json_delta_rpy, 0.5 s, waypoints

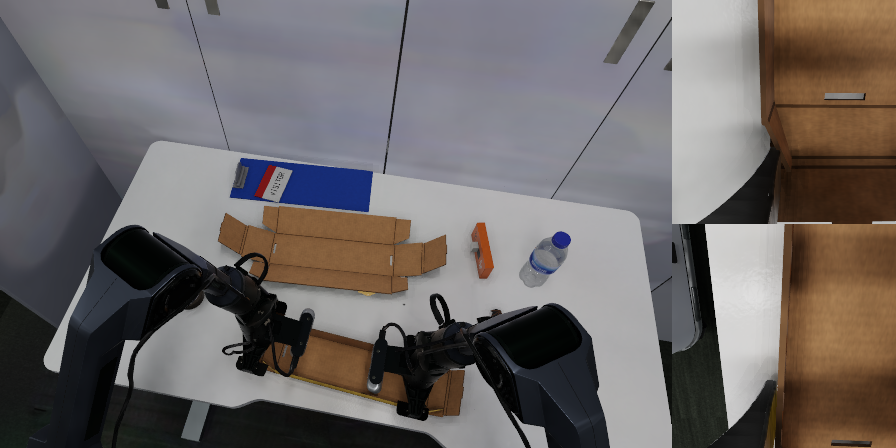R 263 -109 15, 0 9 -100, 100 1 0, 94. L 275 173 37, -1 0 -100, -100 3 1, 90. Camera 17 -16 958, 51 10 -85, 19 -98 0

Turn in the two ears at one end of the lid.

{"right": {"position": {"x": -0.9, "y": -0.5, "z": -0.1}, "rotation": {"roll": -0.1, "pitch": 0.2, "yaw": 0.0}, "grip": 0.93}, "left": {"position": {"x": 3.5, "y": -5.9, "z": -4.0}, "rotation": {"roll": -0.1, "pitch": -0.4, "yaw": -0.8}, "grip": 0.63}}
